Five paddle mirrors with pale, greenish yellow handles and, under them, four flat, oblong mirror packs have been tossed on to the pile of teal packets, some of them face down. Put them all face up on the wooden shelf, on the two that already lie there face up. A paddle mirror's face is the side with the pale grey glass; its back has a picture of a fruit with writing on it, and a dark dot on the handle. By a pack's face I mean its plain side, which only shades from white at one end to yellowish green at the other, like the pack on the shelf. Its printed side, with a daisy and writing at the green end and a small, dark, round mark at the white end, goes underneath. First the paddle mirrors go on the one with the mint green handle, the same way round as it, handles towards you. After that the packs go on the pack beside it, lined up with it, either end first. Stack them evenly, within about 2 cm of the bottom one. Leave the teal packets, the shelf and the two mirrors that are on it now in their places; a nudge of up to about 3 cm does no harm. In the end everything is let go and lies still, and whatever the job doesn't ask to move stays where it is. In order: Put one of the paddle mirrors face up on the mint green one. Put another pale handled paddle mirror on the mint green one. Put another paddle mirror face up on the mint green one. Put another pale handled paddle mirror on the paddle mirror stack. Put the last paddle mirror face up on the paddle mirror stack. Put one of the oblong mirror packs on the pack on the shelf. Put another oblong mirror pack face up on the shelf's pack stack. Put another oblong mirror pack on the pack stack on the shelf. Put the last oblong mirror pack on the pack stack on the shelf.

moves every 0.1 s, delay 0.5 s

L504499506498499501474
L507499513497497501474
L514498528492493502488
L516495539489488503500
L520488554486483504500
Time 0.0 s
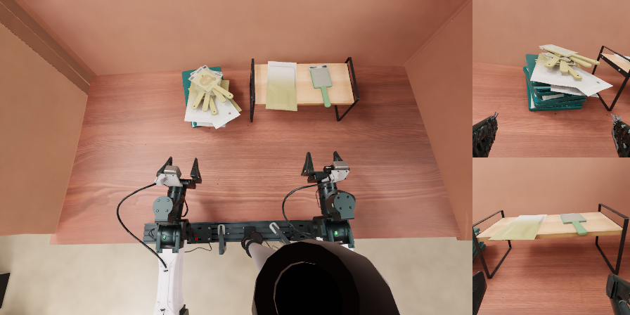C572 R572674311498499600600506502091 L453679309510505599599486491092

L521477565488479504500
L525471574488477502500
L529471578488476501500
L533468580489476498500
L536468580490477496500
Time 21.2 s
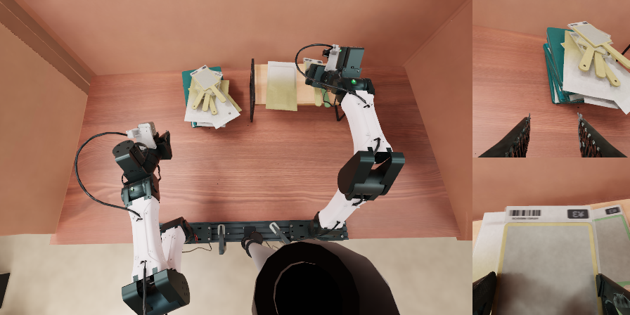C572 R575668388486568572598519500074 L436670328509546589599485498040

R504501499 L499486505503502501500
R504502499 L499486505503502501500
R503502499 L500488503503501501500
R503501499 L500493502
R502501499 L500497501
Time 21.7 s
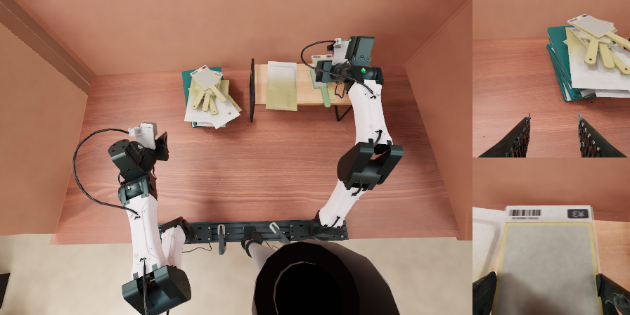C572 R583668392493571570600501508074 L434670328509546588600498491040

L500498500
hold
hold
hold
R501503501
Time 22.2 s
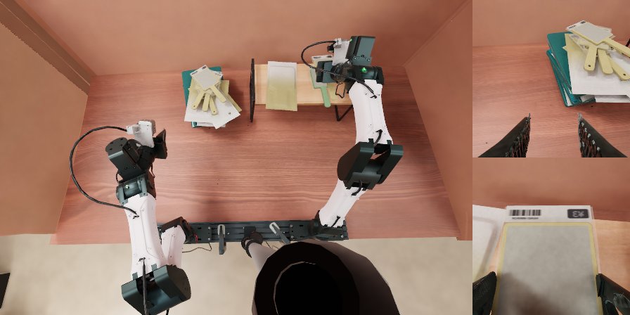C572 R584668392494571570600500509074 L434667330509544589599499490040

R502506503
R505514505
R507519508
R507525508
R505531506
R502536502496499501490
R500538500496499502490
R499535498496499502490
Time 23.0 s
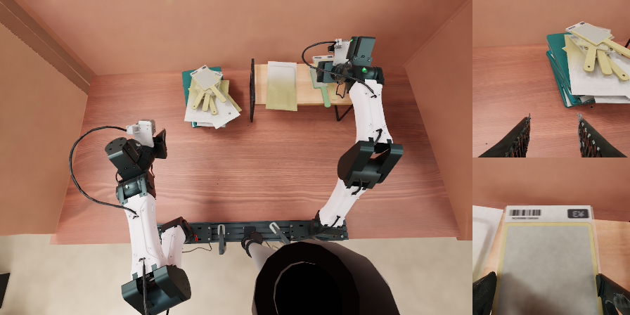C572 R585669393494571570600500508074 L434667330510544589599499490040

R497532497497499502490
R496524496497499502490
R496518495497499502490
R496514496497499502490
R496513496498499502490
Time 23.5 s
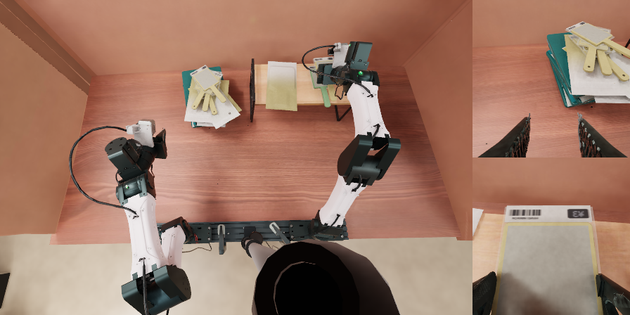C572 R588677396496570571600499507074 L434667330510544589599499490040

R496513496498499501490
R496513496498499501490
R496509497
R497503499
R497501500500499501518
R498500499500499501518
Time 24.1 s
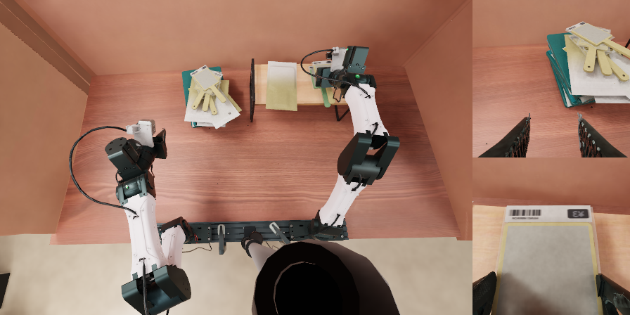C572 R588681396496571570600499507074 L434666330510544589599499490040

R498492497500499500516
R499485494
R497472488
R494456486502499500500
R480448487505497499500
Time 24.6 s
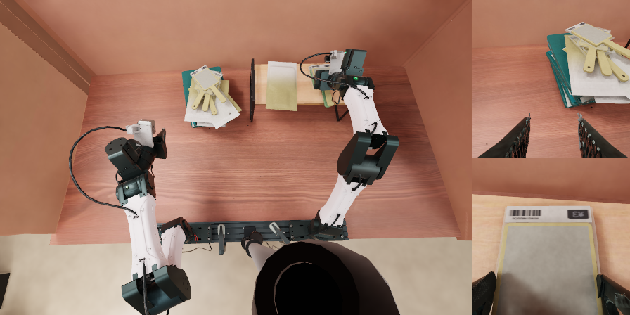C572 R587684395495572569600500508083 L434666330510544589599499490040

R467443490509495499500
R448450492510492499500
R434464489507490500500
R423479486505489500500
R420486485504490500500
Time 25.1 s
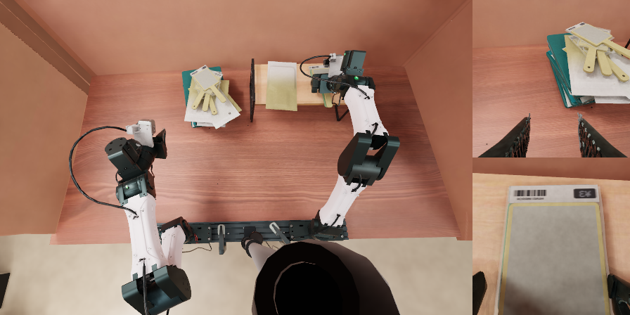C572 R587685391493577564600502508091 L434666330510544589599499490040

R416485484504490500500
R413481484505490501500
R413479484506490501460
R413480484506491501460
R416482486506491501479
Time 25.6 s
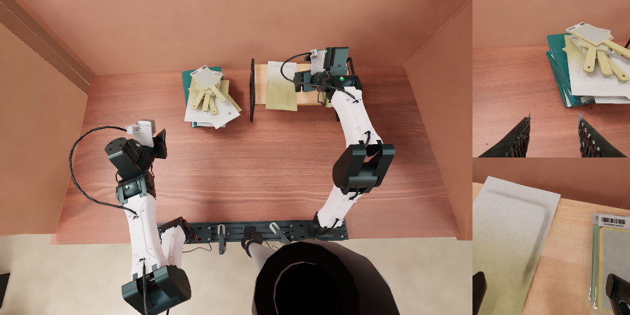C572 R562675388482572567597501524091 L434666330510544589599499490040

R418482491506492502500
R425485496505493502500
R431491497504494502500
R443494497503496501500
R452495497502497501500
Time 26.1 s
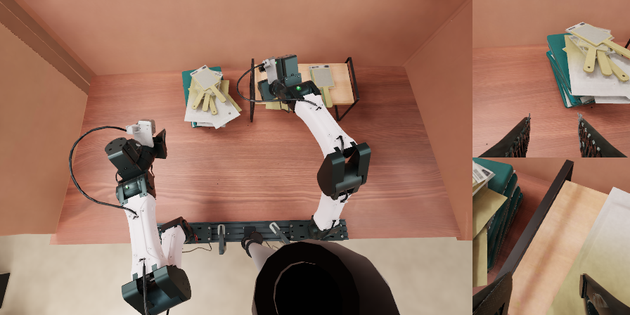C572 R523675380468570563589501545051 L434666330510544589599499490040

R469498499502499500500
R481501502
R492501503
R495498505502502501500
R496495504502502501500
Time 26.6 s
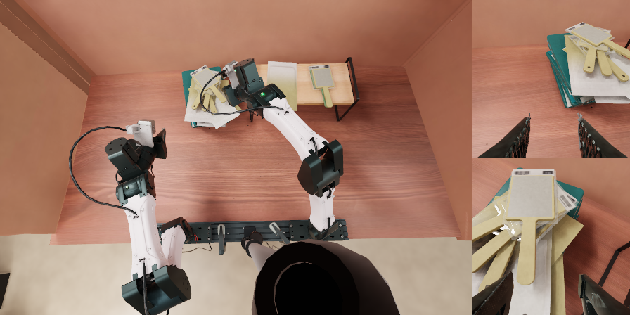C572 R492673375456567560581501558050 L434666330510544589599499490040

R497496502
R497496502
R497496502
R497496502
R497496502
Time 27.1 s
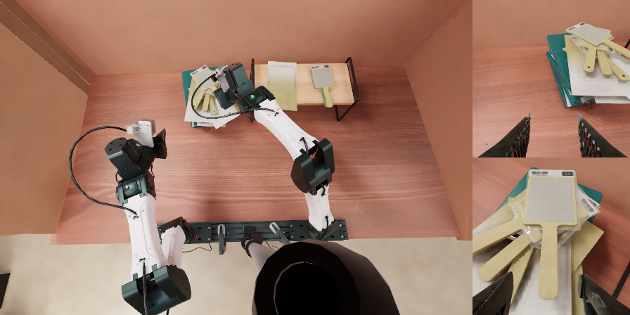C572 R486676375455567560580500560050 L434666330510544589599499490040

R497496502
R498495502
R499495502
R500497501
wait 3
R497507502
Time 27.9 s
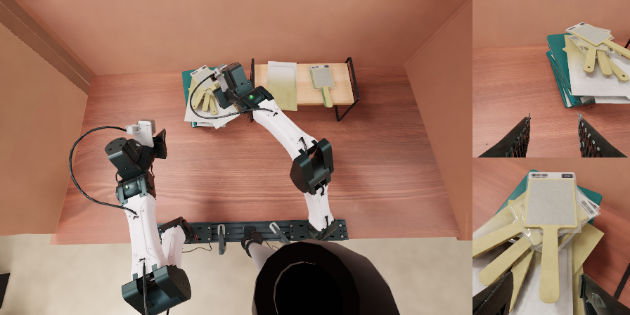C572 R485675375456566561581500559050 L434666330510544589599499490040

R494514504501500501500
R491525506
R491536505500500500500
R496543501497500498500
R501544498496501497500
R504534496496501498500
R504523496497500498500
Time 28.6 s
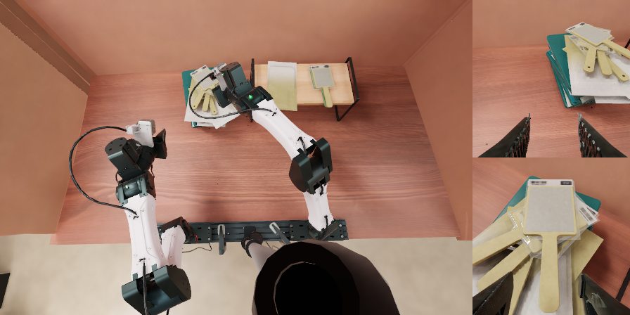C572 R484675377455563563581500559050 L434666330510544589599499490040

R503517496497500498500
R503514496
R503514496
R503514496
R503514496
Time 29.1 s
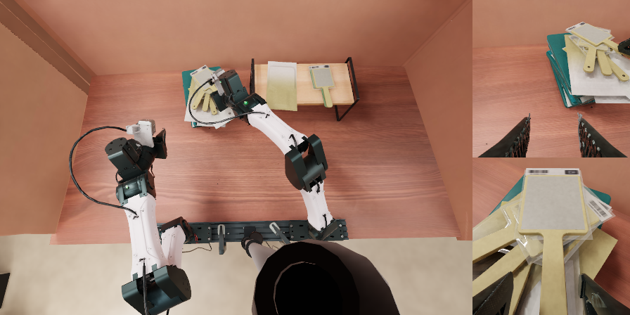C572 R481684379454562564581500558050 L434666330510544589599499490040

R502512497
R502507498
R501503499
hold
hold
hold
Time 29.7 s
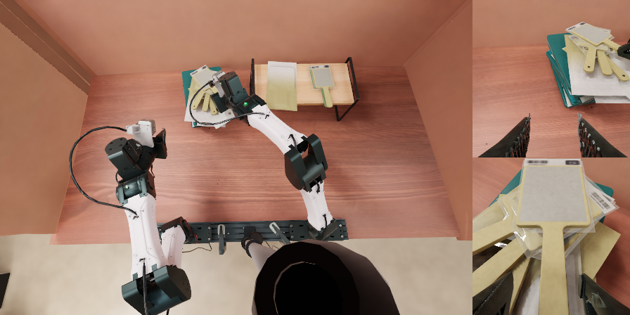C572 R482687378455564563581500558050 L434666330510544589599499490040

R500500500500500500460
R500499500500500501460
R500499500501500501471
R500499500500500500479
R500499499500500500479
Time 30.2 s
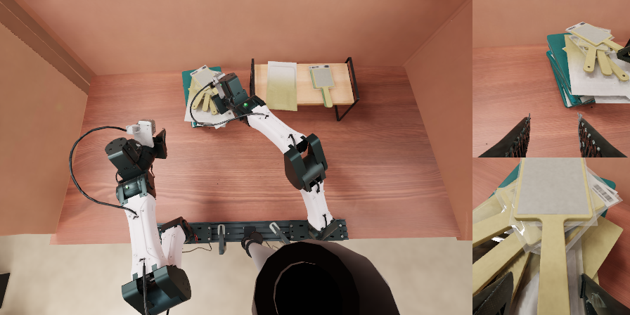C572 R482688378455564562581500558050 L434666330510544589599499490040

R500499499500500500479
R501498500
R501497499
R500486499
R501475500
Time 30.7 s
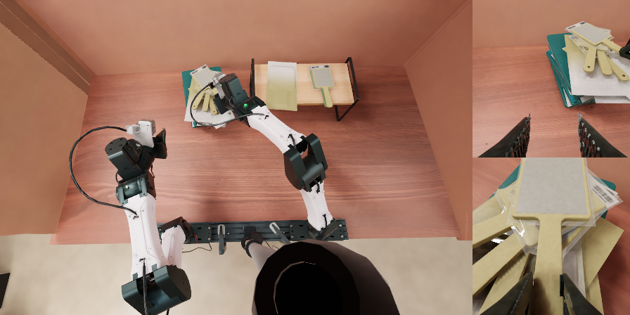C572 R482688378455564563581500558022 L434666330510544589599499490040

R503458496
R505443493
R515433488504501503490
R525423484506502504490
R540426487509506506490
R553439488509509505490
R572461493506513504490
